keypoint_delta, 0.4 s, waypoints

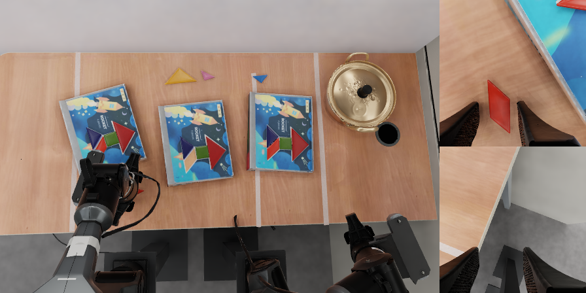R 359 750 -68, 33 93 13, 36 0 -93, 43. L -153 840 50, 0 100 -2, 27 2 96, 39. Camera 853, 7 98 19, 100 -7 0

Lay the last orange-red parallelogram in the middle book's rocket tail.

R500500500498500504501500496 L501501500494500477507501528
